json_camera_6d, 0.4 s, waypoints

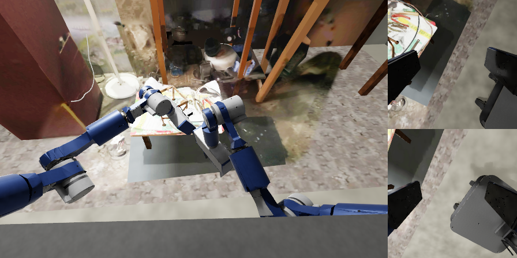R 82 135 707, 15 53 83, 55 65 -52, 86. L -11 -14 818, 42 30 86, 56 66 -51, 86. Base. Camera 1048, -1 -61 -79
{"right": {"position": [0.082, 0.135, 0.707], "rotation": [0.820, -0.538, 0.196, 0.552, 0.653, -0.518], "gripper": 0.086}, "left": {"position": [-0.011, -0.014, 0.818], "rotation": [0.716, -0.689, -0.113, 0.556, 0.660, -0.505], "gripper": 0.086}, "base": [0.000, 0.000, 0.000]}

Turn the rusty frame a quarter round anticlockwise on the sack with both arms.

{"right": {"position": [0.083, 0.195, 0.785], "rotation": [0.819, -0.538, 0.198, 0.553, 0.653, -0.517], "gripper": 0.086}, "left": {"position": [-0.011, 0.046, 0.896], "rotation": [0.717, -0.688, -0.114, 0.554, 0.662, -0.505], "gripper": 0.086}, "base": [0.000, 0.000, 0.000]}
